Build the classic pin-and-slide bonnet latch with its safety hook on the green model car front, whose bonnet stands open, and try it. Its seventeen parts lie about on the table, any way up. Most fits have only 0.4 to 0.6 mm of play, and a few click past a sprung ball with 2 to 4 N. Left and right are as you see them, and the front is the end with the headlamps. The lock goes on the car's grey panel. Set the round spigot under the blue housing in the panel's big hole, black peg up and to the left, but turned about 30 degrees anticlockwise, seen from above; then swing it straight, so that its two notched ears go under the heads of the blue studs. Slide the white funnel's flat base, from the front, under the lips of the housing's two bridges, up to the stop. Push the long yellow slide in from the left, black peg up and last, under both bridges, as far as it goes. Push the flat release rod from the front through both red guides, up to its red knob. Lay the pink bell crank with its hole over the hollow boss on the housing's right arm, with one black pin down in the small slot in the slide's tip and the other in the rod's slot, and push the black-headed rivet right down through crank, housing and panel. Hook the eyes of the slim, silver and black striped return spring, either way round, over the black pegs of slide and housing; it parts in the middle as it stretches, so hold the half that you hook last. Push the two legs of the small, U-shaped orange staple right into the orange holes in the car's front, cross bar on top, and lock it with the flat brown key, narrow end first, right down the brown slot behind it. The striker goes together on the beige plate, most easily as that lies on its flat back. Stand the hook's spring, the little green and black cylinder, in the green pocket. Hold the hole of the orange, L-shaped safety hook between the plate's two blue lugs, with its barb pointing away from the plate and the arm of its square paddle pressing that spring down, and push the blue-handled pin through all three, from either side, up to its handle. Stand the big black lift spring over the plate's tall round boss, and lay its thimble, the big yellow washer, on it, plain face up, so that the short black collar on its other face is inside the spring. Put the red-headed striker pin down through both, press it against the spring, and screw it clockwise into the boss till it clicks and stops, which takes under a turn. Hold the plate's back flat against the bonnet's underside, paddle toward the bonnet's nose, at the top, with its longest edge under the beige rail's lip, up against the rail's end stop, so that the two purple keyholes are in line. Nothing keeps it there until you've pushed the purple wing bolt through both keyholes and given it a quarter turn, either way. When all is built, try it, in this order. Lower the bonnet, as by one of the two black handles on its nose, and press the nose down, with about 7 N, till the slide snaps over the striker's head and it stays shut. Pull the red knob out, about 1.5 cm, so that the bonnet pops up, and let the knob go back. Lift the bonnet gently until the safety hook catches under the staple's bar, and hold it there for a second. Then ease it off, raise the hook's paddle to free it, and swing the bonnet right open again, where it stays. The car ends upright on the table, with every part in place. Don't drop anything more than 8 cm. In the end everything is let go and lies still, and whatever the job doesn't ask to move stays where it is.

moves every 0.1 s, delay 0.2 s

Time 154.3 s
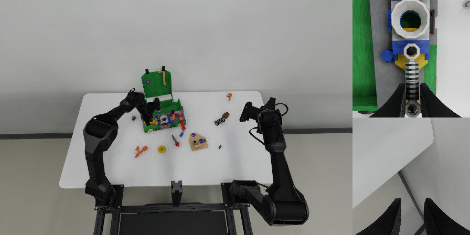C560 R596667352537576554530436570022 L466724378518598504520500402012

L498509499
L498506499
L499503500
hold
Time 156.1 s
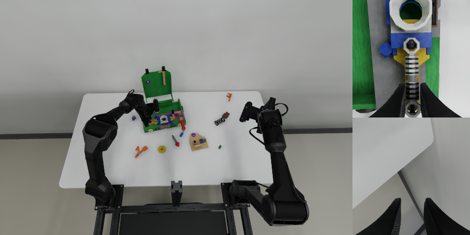C560 R596667352537576554530436570022 L464726378518598505520501402012

L493497497
L493498497
L495498498
L497499498
L499499499
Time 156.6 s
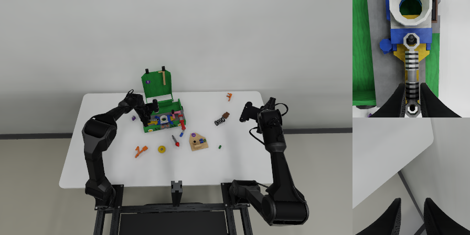C560 R596667352537576554530436570022 L463726378517599504520501402012

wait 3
L500500499
L500501500
L500502500
L500503500
L500503500500499501490
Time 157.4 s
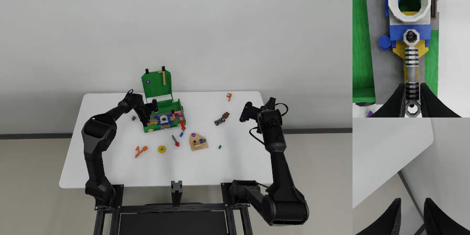C560 R596667352537576554530436570022 L462725377516599504520501402012

L500504501
L500504501501499496490
L501505501502500492490
L501506502502500489490
L503506502503500488490
L505506502503500489490
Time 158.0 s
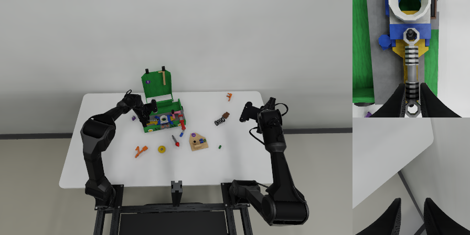C560 R596667352537576554530436570022 L462726377520598504521500402012

L506508503503500490490
L506508502502500493490
L505508502501500495490
L505508502
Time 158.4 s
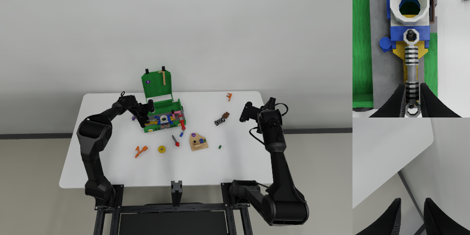C560 R596667352537576554530436570022 L462726377530595506520500402012

L505508501
L505508501
L505508501
L504507501
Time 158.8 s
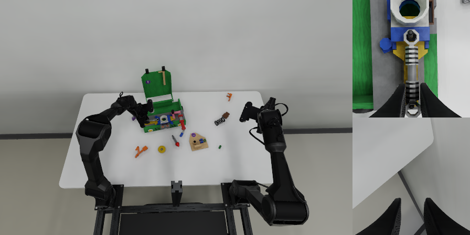C560 R596667352537576554530436570022 L462726377532594506520499402012

L501503501
L500503500
L499503501
L499503501
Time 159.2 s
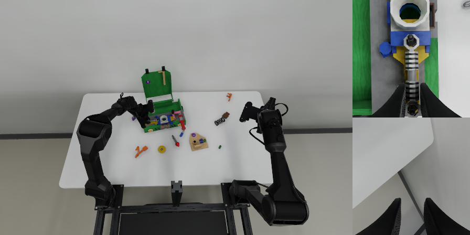C560 R596667352537576554530436570022 L463727377534594507520500402012

L499502501
L499502501
L499502501
L500502500
hold
hold
L499502500
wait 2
L499502500
L498502500
L497502500
L497502499
L497502499
L497502499
L497502499
L497502499
L497502499
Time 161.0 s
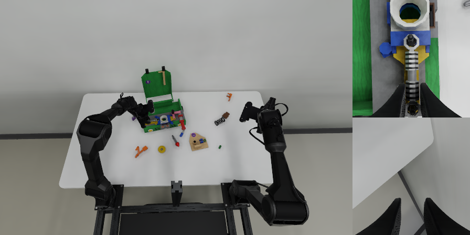C560 R596667352537576554530436570022 L463727377534594507520500402012

L497502499
L497502499
L498502499
L498502499
L498502499
L498502499
L498502499
L498502499
L498502499
L498502499
L498501499
L498499499
L498499499
L498498499
L498497499
L498496499
L498496499
L498496499
L498496499
L498496499
L498496499
L498497500
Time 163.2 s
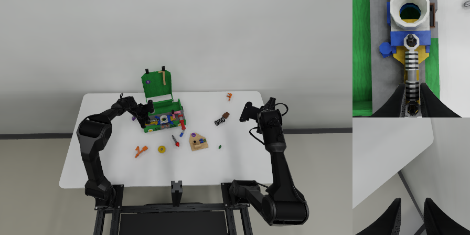C560 R596667352537576554530436570022 L463727377534594507520500402012

L498497500
L499497500
L499497500
L500497500
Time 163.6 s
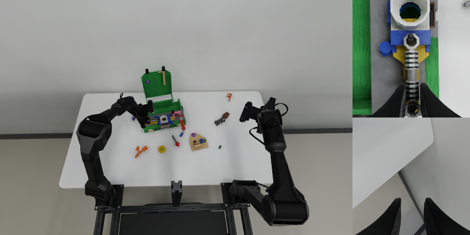C560 R596667352537576554530436570022 L463727377534594507521500402012

L500498500
L501498501
L501498501
L501498500
L501498500
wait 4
L501500501
L501501501
L501502501
L501503501
L501504501
L501505501
L501505501
L501505500
L501505500
L500505500
L500504500
L500504500
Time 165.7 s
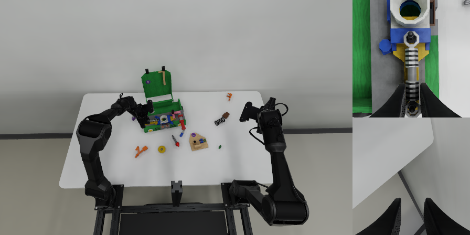C560 R596667352537576554530436570022 L462727377534594507520500402012

L500504499
L500504500
L500503500
L499503499
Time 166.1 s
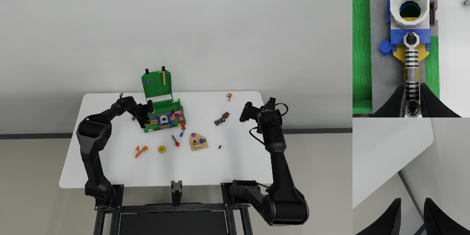C560 R596667352537576554530436570022 L463727377534594507520500402012

L499502499
L499502499
L499502499
L499502499
L500502500
L500502500
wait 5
L502498499500500500490
L504495499501501499490
L504495499501501499514
L503496499501501500507
L503495499
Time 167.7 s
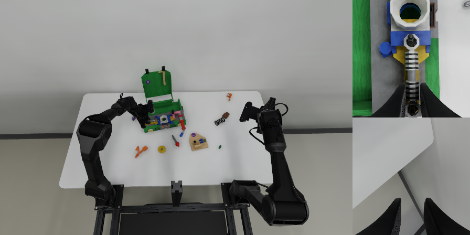C560 R596667352537576554530436570022 L463728377534594507520500402014

L505490502
L507487503502501497500
L508485503502501497500
L507486504503501497500
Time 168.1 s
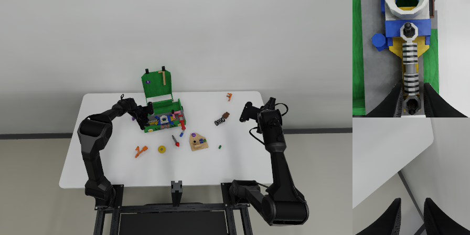C560 R596667352537576554530436570022 L462731376532595505520499402019

R486508519503498507500 L505482504503500497500
R471516539507496515500 L502480503502500498500
R459522554510496522500 L497478501
R453525560511497526500 L494476499
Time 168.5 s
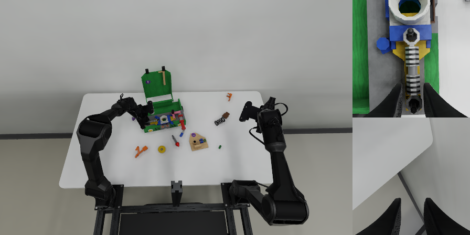C560 R594667354534576555532435569022 L462728377533594507520500402019

R453527561511500528500 L489467496501499499500
R453525560511502530500 L484458493503497499500
R455526560512506531500 L480449485506492497500
R458526560512508532500 L477447476507487496500
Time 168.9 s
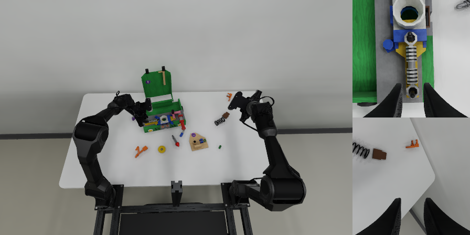C560 R580676372512576564548439563022 L461719377535593509520501402019

R464526559512513532500 L476447471508485495500
R470528556511515532500 L476448470509483494500
R480529552511519531500 L477447471509483493500
R488531549510522529500 L477447471509482493500
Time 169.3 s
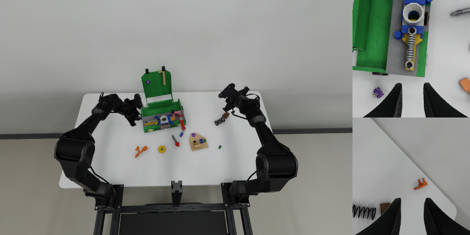C560 R568686391494569572573454550022 L453701370537590523533510406019

R498534543510525526500 L478447470509483493500
R504537539509527524500 L478448469509483493500
R513541531508529521500 L478450471508484493500
R519545525507531519500 L478453472508484493500
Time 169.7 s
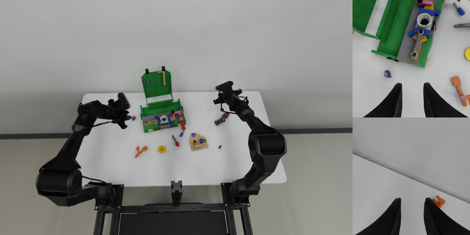C560 R564697407494559581594476525022 L445682361537583541552518416019

R526549516507533515500 L486470481504489495500
R531551510506534512500 L495485491502495497500
R534551503505533508500 L500495498
R536551499504531505500 L501497500
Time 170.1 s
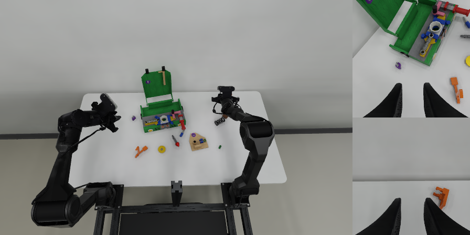C560 R572713415512553584599495489022 L438668353534578553565522427019

R530545504504522502500 L501497500
R523540511503513501500 L501497500
R512524510502506500500 L501498501
R506511506 L501498501
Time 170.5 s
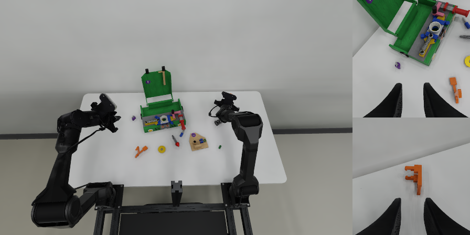C560 R583731415535552578591501458022 L438668352534578553565521427019

R503501503
R501499502
hold
hold
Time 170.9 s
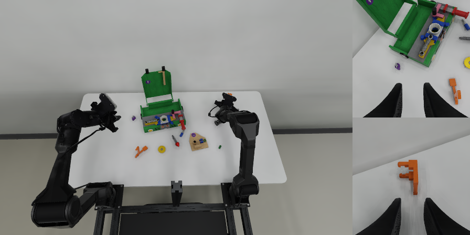C560 R585735417538551577589502455022 L439668352534577554566521428019

hold
hold
hold
hold
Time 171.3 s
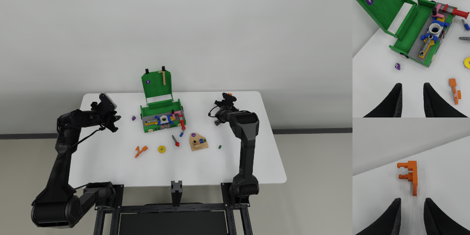C560 R585735417538551577589502455022 L439667352534577554566521428019

hold
R503504506
R507508511
R510510514501500499500
R509510513
R506509510
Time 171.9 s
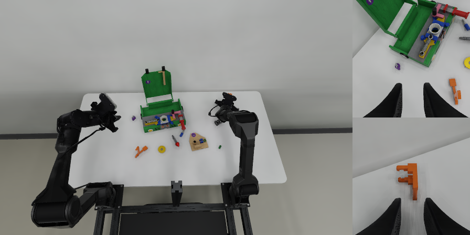C560 R586736420539550578589502454022 L439667352534577554566521428019

R505507509
R503506507
R502506506
R502507506
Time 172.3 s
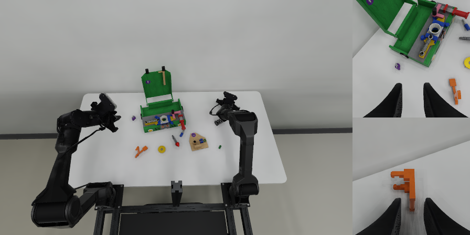C560 R589738424540548578589501454022 L439667352534577554566521428019

R502507506
R502507506
R500505503
R499504501
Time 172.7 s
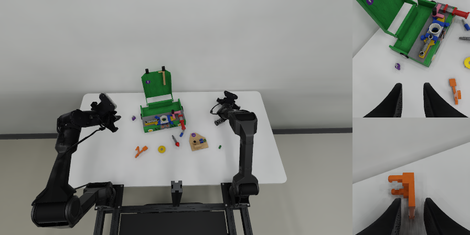C560 R591740426540548578589501454022 L439667352534577554566521428019

R498503500
R498503500
R498503500498499501477
R498503499498499501477
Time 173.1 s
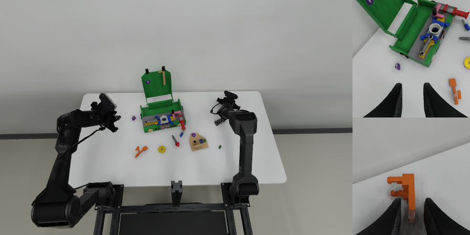C560 R591740427540548578589501454022 L439667352534577554566521428019

R499502499499499501491
R499502499499500501495
R499502499499500501495
R499502499499500501495
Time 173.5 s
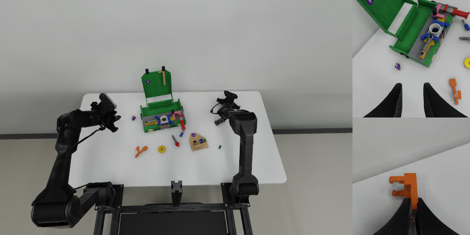C560 R591741427539549578589501455005 L439667353534577554566521428019

R499502499
R500502499
R499502499
R499501499
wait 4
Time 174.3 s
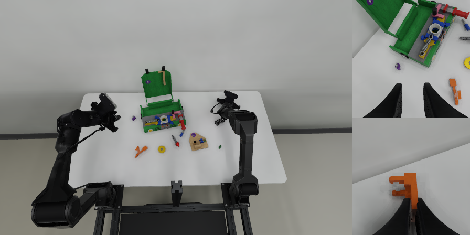C560 R591741427539549578589501455005 L439667353534577554566521428019

hold
R500496499
R500491499
R500484499
R501477499
R491464499503500503495
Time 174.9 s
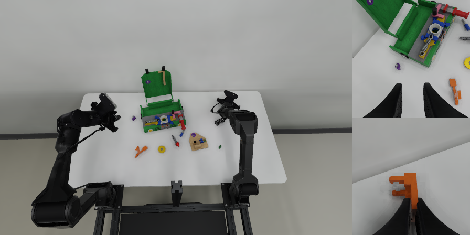C560 R590740427538551577589502455005 L439667353534577554566521428019

R481454498505499507495
R460457491505498516496
R441465485505496523496
R432474477503496528495
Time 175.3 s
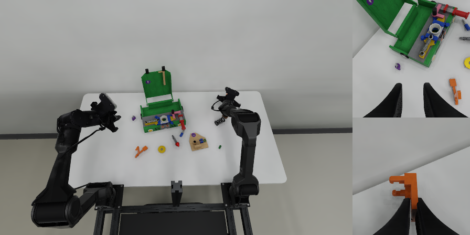C560 R586732425534553578589508456005 L439667353534577554566521428019

R430478472501496530496
R433479467499497530496
R435478463498498529496
R439480457495499528496
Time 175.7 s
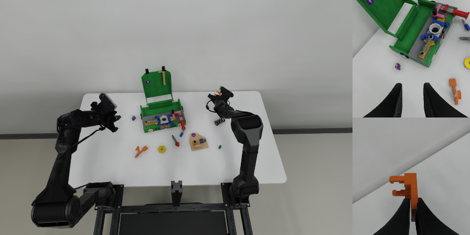C560 R564724417512561578584536459005 L439667353534577554566521428019

R442481453493499527496
R445484449491500527496
R448487446488501527496
R450490444486501525496
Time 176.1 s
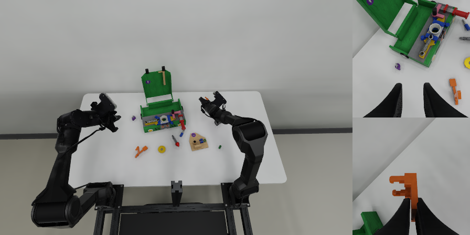C560 R543719402489568573568558456005 L439667353534577554566521428019

R452492442483502524496
R452495442479504524496
R452497441476505523496
R451501447473506520496
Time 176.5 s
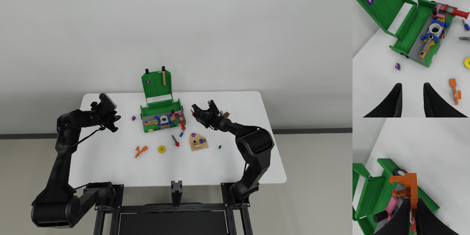C560 R526717382468574559549566443005 L439667353534577554566521428019

R450504453471506517496
R445510470469507514496
R438515485469507512496
R441522495471506508496
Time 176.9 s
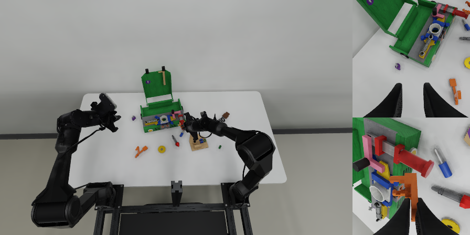C560 R509719363453581535530552420005 L439667353534577554566521428019

R447525499473506505496
R465523509483504502496
R480521517491503501496
R491513515
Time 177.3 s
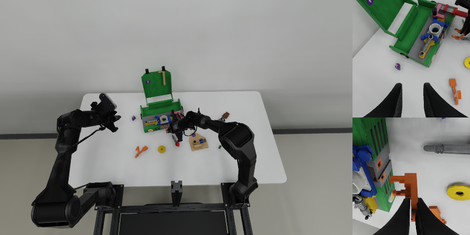C560 R490726360447584510521524405005 L439667353534577554566521428019

R497505512
R500500508
R500499507
R500499507
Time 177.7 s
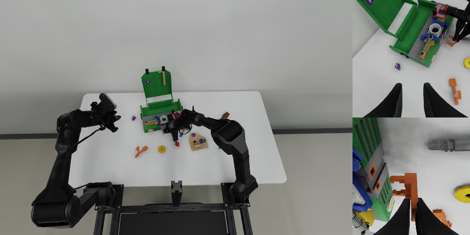C560 R486731362447585504520518404005 L439667353534577554566521428019

R500499507
R500499507
R501500505
R501500503
R501501502
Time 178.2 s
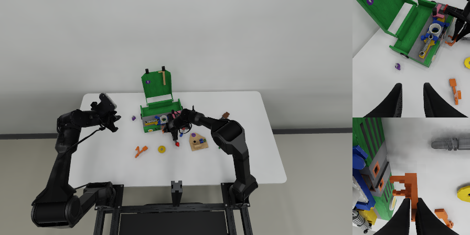C560 R486731363447584505520518404005 L439667353534577554566521428019

hold
hold
hold
hold
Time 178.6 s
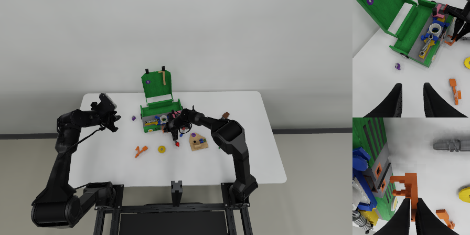C560 R486731364447584506519519404005 L439667353534577554566521428019

hold
R500500501
R501501503500499499496
R501501505
R501501505
R501501504499500499496
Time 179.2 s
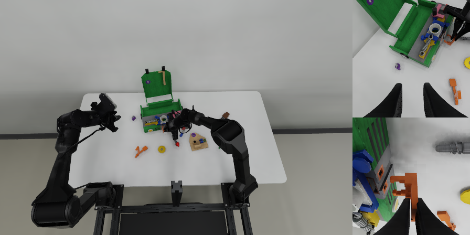C560 R486731365447585506520520404005 L439667353534577554566521428019

R500501503
hold
hold
R500499497
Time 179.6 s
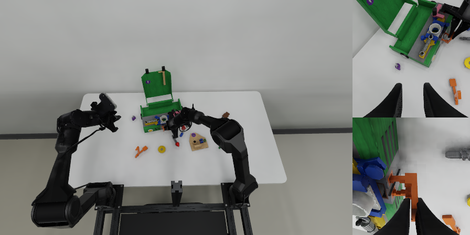C560 R487732367448585508519520404005 L439667353534577554566521428019

R500499497
R500499497
hold
hold
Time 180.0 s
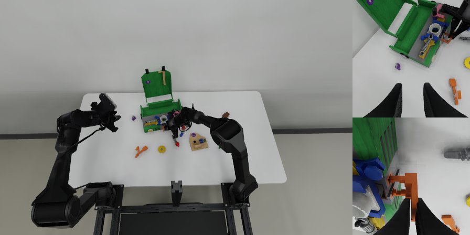C560 R487732367448585506520519404005 L439667353534577554566521428019

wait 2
R500499502
R499499503
R499499503501499500496
R500500503
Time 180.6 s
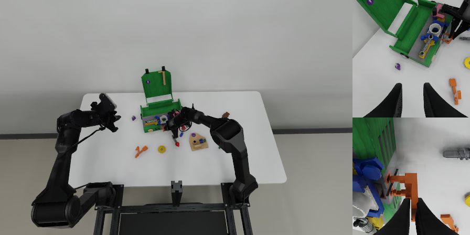C560 R487731367448585506520519404005 L439667353534577554566521428019

R499502503
R499502504
R499502504500501500496
R499502504499501500495
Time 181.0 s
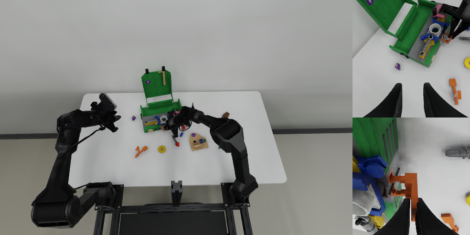C560 R487731367448585505521519404005 L439667353534577554566521428019

R499500503497500499495
R499499503496500499495
R499499502495500499495
R500499502495500499495
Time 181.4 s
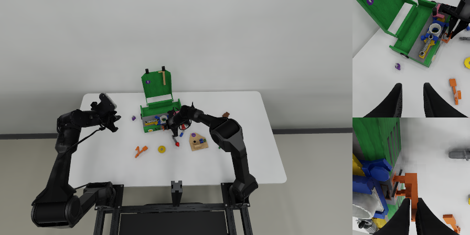C560 R486731368449586504521517404005 L439667353534577554566521428019

R499498502494500499495
R499499503494500498495
R499499503494500498495
R499499502494500499495
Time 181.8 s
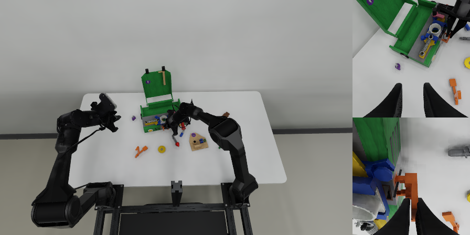C560 R486731369450587498521510403005 L439667353534577554566521428019

R500499502494500499495
R499499502494500499495
R499499504495500499495
R499500505
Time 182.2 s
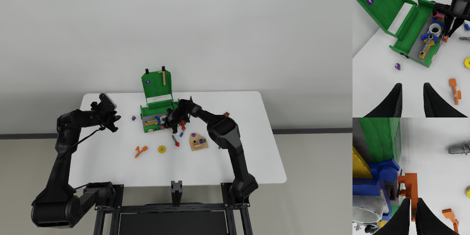C560 R486731370451587493522504402005 L439667353534577554566521428019

R498500506
R498500507
R499500504
R499500503
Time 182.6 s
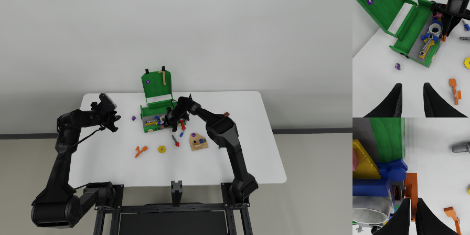C560 R486730371452587489522500402005 L439667353534577554566521428019

R499500503
R499500503
R499501503
R499501503
R499500503
R499500502
R499500502
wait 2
